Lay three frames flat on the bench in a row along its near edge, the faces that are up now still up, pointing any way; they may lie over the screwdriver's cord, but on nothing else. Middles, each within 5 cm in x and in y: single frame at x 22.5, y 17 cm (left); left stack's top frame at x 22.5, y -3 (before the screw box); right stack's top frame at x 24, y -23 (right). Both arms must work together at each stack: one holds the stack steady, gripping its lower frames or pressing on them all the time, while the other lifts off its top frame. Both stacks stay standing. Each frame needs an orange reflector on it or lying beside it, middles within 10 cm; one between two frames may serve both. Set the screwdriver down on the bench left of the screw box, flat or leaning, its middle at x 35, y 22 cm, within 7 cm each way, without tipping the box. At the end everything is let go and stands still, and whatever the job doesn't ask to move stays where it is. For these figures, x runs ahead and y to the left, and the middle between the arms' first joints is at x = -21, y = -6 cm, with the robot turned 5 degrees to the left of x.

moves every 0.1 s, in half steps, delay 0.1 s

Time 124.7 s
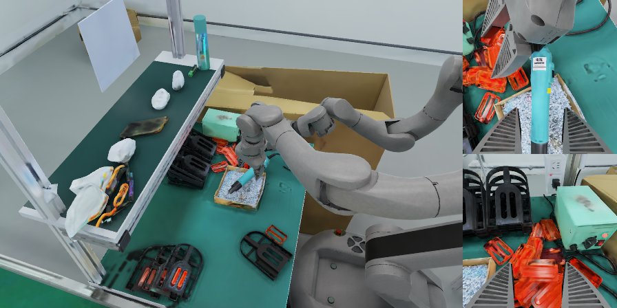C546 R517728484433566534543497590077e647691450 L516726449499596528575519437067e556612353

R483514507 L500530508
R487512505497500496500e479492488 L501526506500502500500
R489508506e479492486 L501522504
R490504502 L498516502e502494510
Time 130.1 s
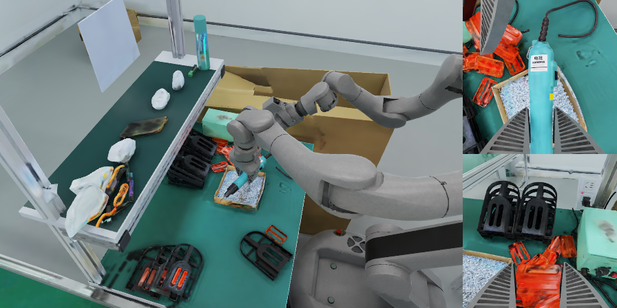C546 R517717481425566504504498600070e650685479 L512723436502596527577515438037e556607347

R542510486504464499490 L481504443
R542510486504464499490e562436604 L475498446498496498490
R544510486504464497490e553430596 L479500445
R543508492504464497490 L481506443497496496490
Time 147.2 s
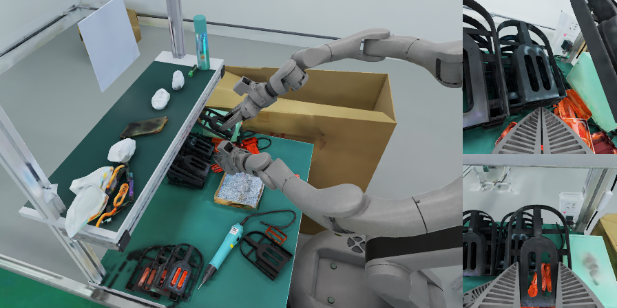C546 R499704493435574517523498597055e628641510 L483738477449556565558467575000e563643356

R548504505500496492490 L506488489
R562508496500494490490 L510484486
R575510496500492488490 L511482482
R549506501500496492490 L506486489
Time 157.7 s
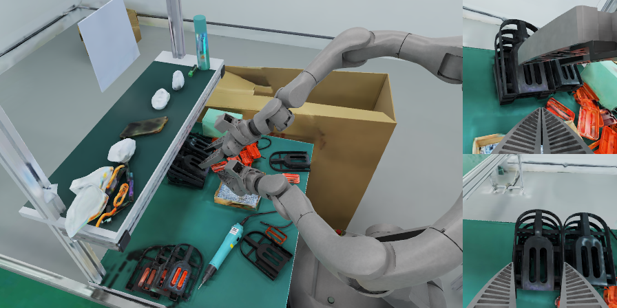C546 R478713455430570516521498598070e603632491 L487731448445555563554466577000e563641323

hold
hold
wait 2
R494504501 L486510511
R490510502 L471522520
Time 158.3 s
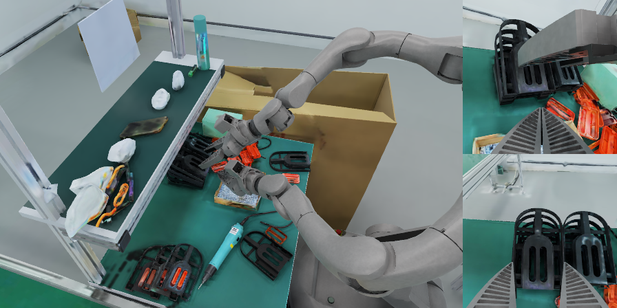C546 R478714456431570516522499598070e603633490 L487731448445555563554466577000e563642323

R488514500 L464528525
R490514500 L468528524
R492510500 L481520516
R492510500 L487514508
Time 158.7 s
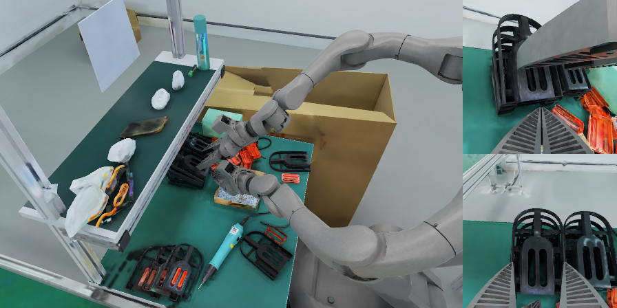C546 R476716456431570516522499597070e602634489 L481735452445555563554466577000e562643330

R490514502e492494489 L487512505
R488516502e492496487 L484508503
R482504501 L486504503
R482504501 L488502502
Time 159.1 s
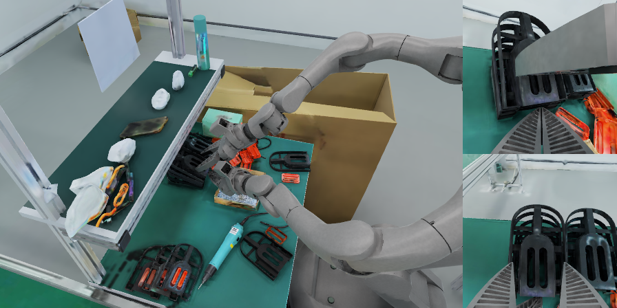C546 R474718456431571516522499598070e601634487 L478737453445555563554466577000e562644334

R488510500 L490500502
R494512501 L492500501
R496512501 L492502501
R494512501 L494506501
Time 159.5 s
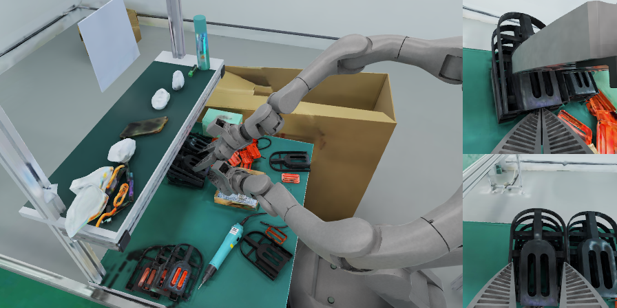C546 R471719457431570516522500597070e599635484 L476737454445555563554466577000e562644335

R496510501 L496506501
R496510503 L496508499
R496512503 L496510499
R498510502 L497510496
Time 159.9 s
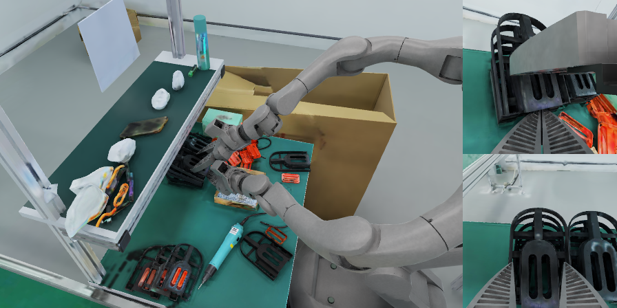C546 R470720457431570516522500597070e599635483 L475737455445555563554466577000e562644336

R502506500 L499510496
R502504500 L501510496
R502504502 L501510496
R502504502 L501510496
R502504502 L501510494
L501510494
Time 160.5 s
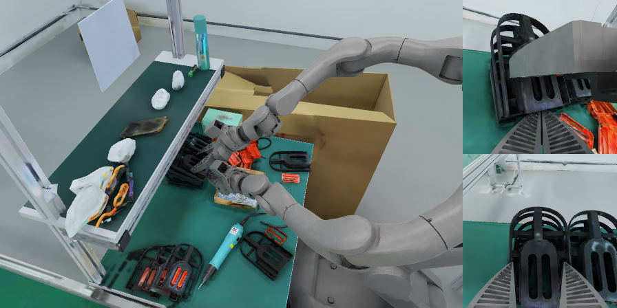C546 R470721457431570516522499598070e599636483 L475737455445554563554466577000e562644337

L501510496
L501510496
L501510494
R500500500502500500460 L501510494
R500500500502500500460 L501510496
R498498500500500500460 L501510496
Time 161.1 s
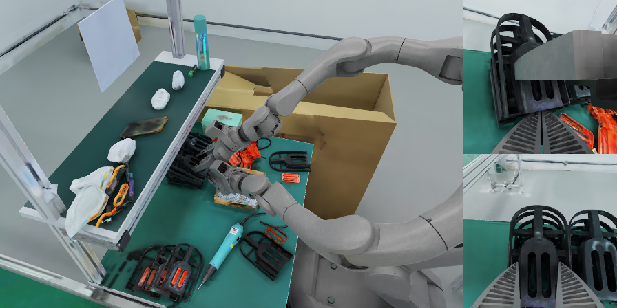C546 R470722457431570516521498598055e599636483 L475737455445554563554466577000e562644337

R498498500500500500460 L501510494
R498498500500500500460 L501510494
L501510496
L501510496
R514474497 L501510494
R528450495 L501510494
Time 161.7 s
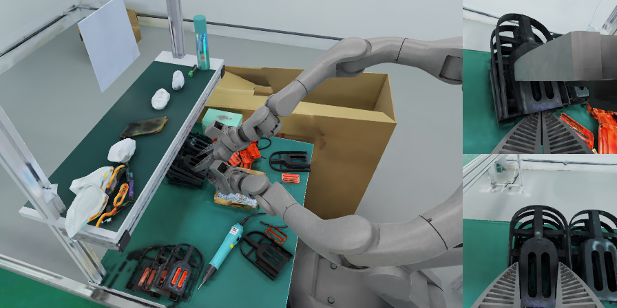C546 R471721457431571517521498598055e599635484 L475737455445554563554466577000e562644337

R537434522 L501510494
R542430549 L501510494
R546430569 L501510494
R548430568 L501510494
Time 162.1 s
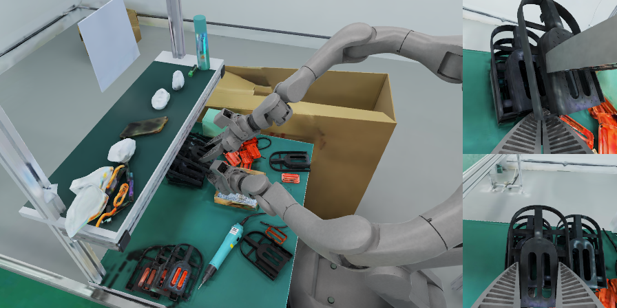C546 R479711462431571516521498598055e604629494 L475737455445554563554466577000e562644337

R529456543 L501510494
R510480519 L501510494
R502496502 L501510494
L501510494
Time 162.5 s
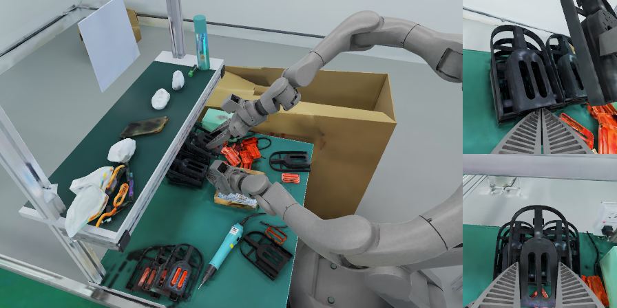C546 R483704469431570516521498598055e610624502 L475737455445554563554466577000e562644335

L501510494
L501510494
L501510494
L501510494
R530500496499498494490 L514494475
R560500493500498490490 L526478456
R570498493500498488490 L531470449496500499500
R569502489498498488490 L517470442488502502500
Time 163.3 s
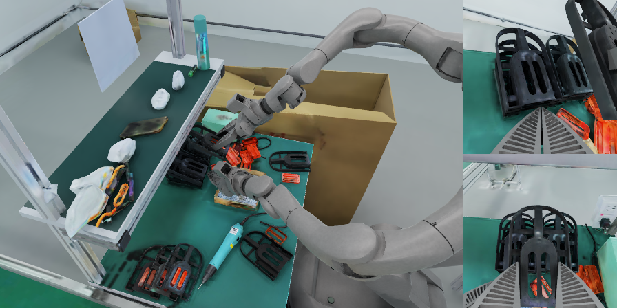C546 R491704467434574516520498598055e612622504 L479735450445555563554467577000e562642330

R569506487498498488490 L504468436483504507500
R568508483500498490490 L498470435482506512500
R567512479500496488490 L496470434480506512500
R566516473500494488490e510472510 L495470430480506512500
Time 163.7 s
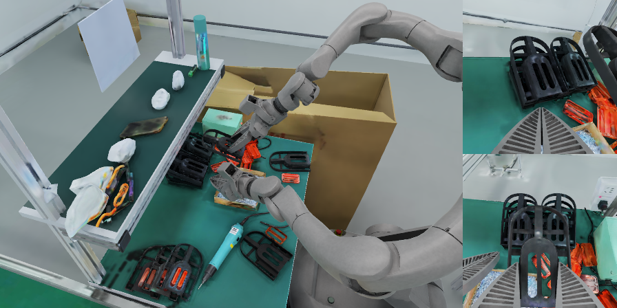C546 R507705463441580513518497598055e616619508 L481728437444559558559479578000e563635318

R562516474500494488490e505468507 L493470432480506512500e513474453
R555506467498496490490 L493472432479506510500e516476454
R554510465498496490490 L499478431479504510500
R559518468500496490490 L499478431479504510500
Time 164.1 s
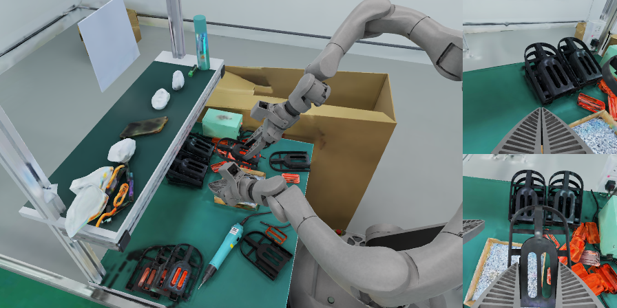C546 R520709457448585511514496599055e617615509 L480722424441562552563494578000e565629310

R561520468500496490490e498474498 L494482458489504506500
R563520466498496488490e495468497 L497494482
R550508462499494492490 L499502496
R552512464499494492490
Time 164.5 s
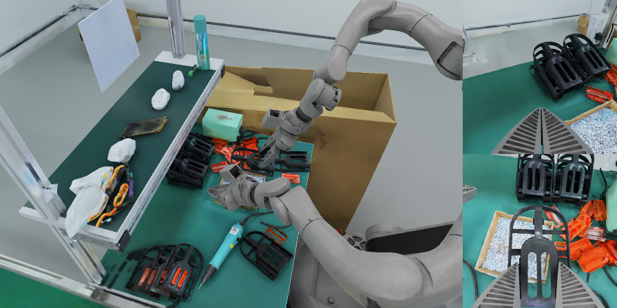C546 R532712451454589509511495599055e617612509 L479719419441563550564499577000e566626306

R563522466500496488490
R561522466500496488490e488472488
R562522464500496488490e485466487
R554510461498494490490
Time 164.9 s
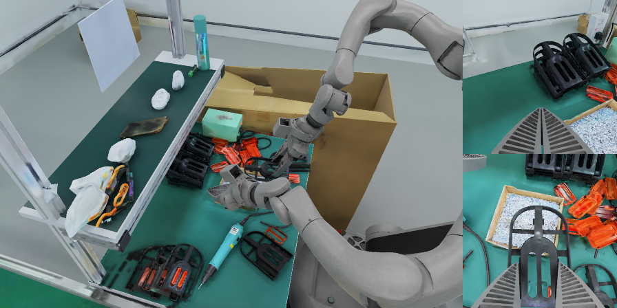C546 R545717445462592508508495600055e616610508 L479719419441563550564500577000e566626306

R554514463498494490490
R559526468500496488490
R563534468499496486490e477480478
R561536466499494486490e475472474
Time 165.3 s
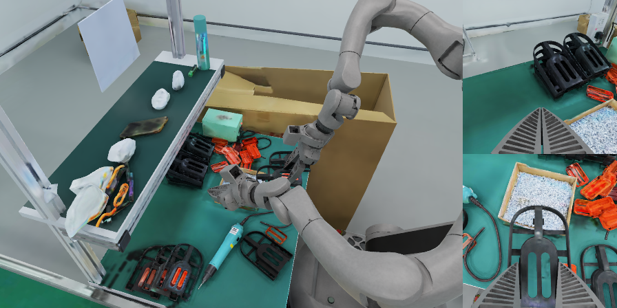C546 R555720439469595506505495600055e613608506 L479720419441563550564500577000e566626306

R530532476501496496490
R514538487
R513542492
R511536492e482484479
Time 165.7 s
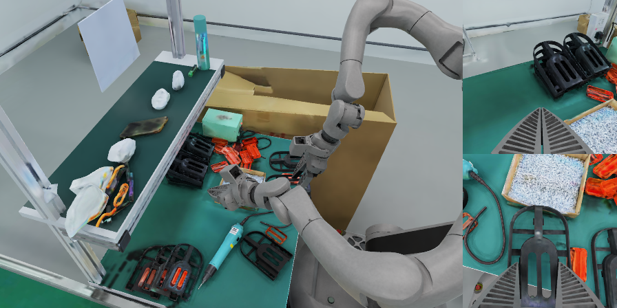C546 R561728436472596506503494600055e609606502 L479720419441563550564500577000e566626306

R507530493e481470475
R495514495
R495512497
R500512498e489478484
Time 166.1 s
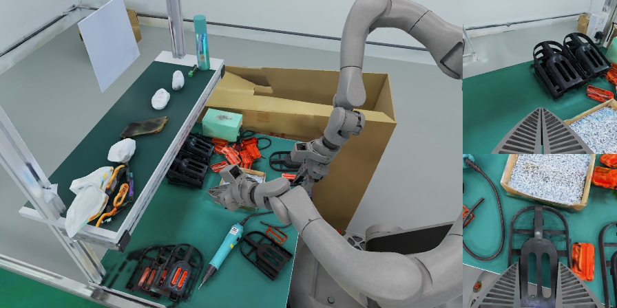C546 R563732435473596506503494600055e607604499 L479720419441563550564500577000e566626306

R500512498e488474482
R491506498
R494508499
R498512500
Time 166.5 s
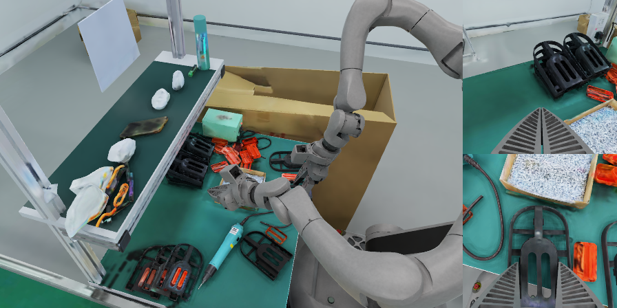C546 R563734435473596506503494600055e605602497 L479720419441563550564500577000e566626306

R500514498e492490487
R498510498e494488489
R494500499
R496500499
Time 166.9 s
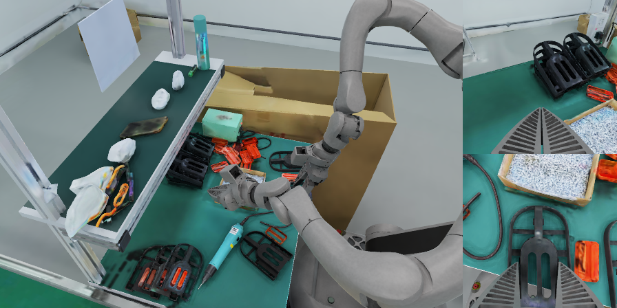C546 R563736435473596506503495600055e604601495 L479720419441563550564500577000e566626306

hold
hold
hold
hold
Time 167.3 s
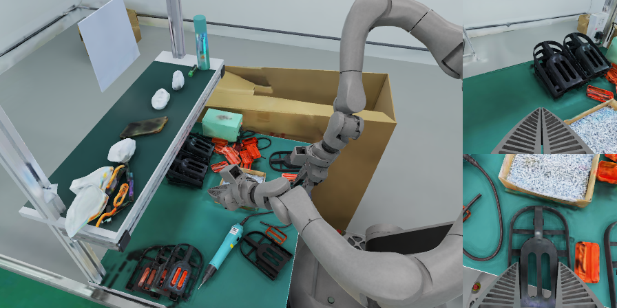C546 R563735435473596506503495600055e604601495 L479720419441563550564500577000e566626306

hold
R500500500498500500518 L507488493500500500540
R500500500498500500518 L514476487500500500540
R498470500500498500517 L515470485500498500540
R500444500 L512472488500498500536
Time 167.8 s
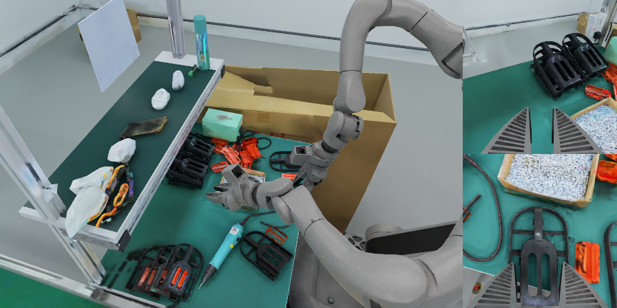C546 R563735435473596505503495600069e604600495 L481717417441563550564500576038e567625304

R498434498 L511478492500500500527
R498456500 L505484495502500500514
R498464500 L503486495
R500464500 L506486497
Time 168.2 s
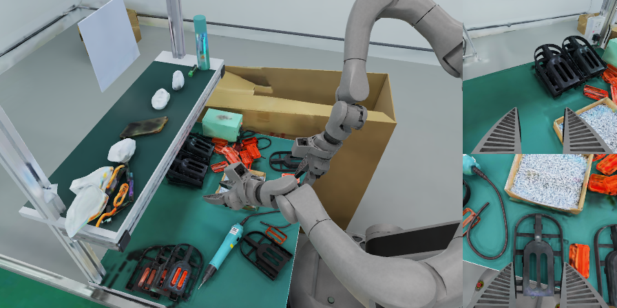C546 R563726435473596506502495600071e607594497 L482714416441563549564501577069e569623302

R498464498 L506486497
R500470498 L506488497
R500476498 L504490497
R500480498 L504490497
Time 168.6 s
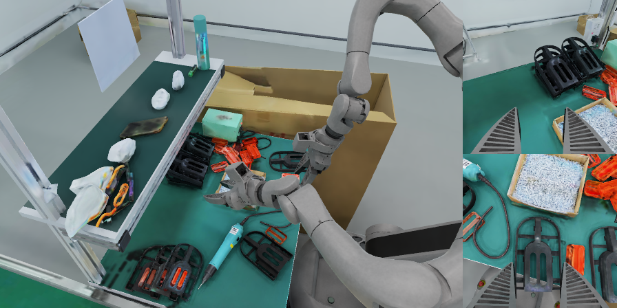C546 R563720435473596506502495600071e609591497 L483713415441563550564500577069e569622300

R500484498e506480497 L504492497
R502484498e503480495 L502492500
R502486500 L502492500
R504488501 L502492500
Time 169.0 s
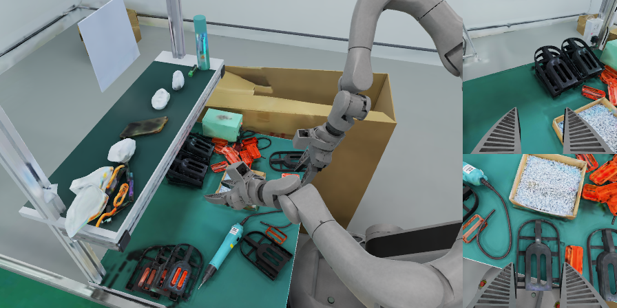C546 R562717435472596506502495600071e609588497 L484712415441563550564500577069e570622300

R504488499 L502492500
R502492498 L502494500
R502496498 L502494500
R502496498 L502496500
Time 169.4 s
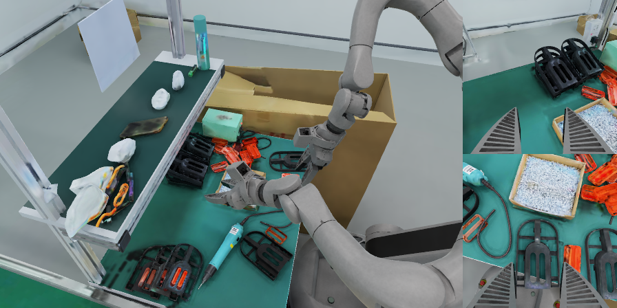C546 R563716435473596506502495600071e610587497 L484711414441563550564500577069e570621300

R502496498 L500496500
R502498498
hold
hold
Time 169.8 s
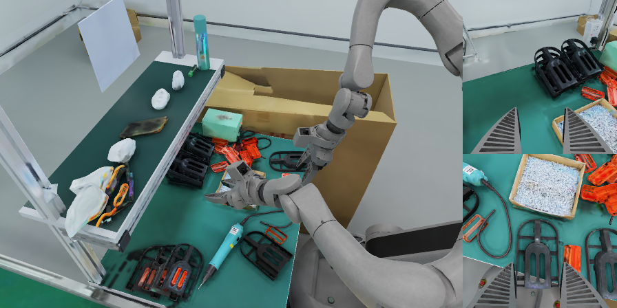C546 R563716435473596506502495600071e610587497 L484711414441563550564500577069e570621299

hold
hold
hold
hold
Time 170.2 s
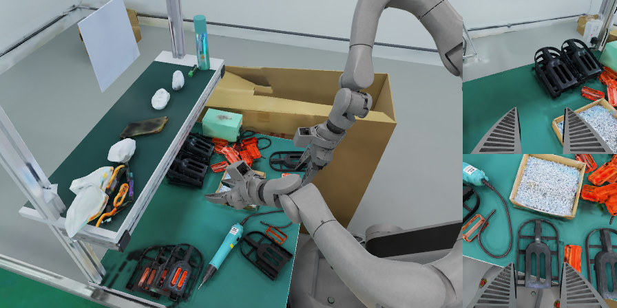C546 R563716435473596505502495600071e610587497 L484711414441563550564500577069e570621299

hold
hold
hold
hold
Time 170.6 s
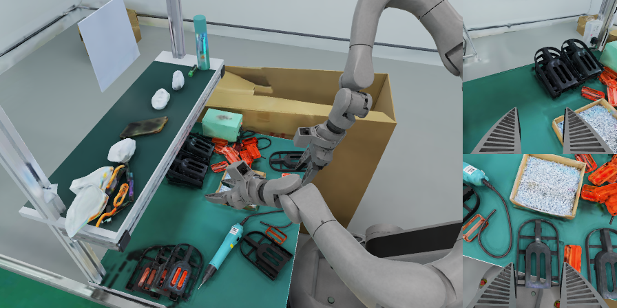C546 R563716435473596505502495600071e610587497 L484711414441563550564500577069e570621299

hold
hold
hold
hold
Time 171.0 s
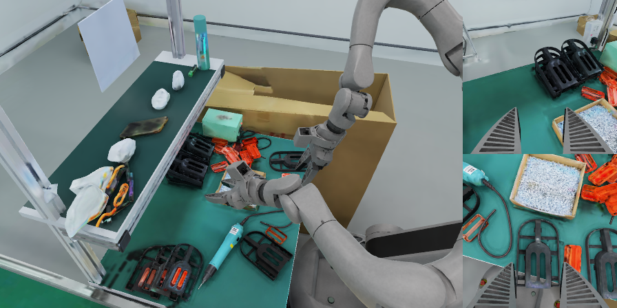C546 R563716435473596505502495600071e610587497 L484711414441563550564500577069e570621299

done
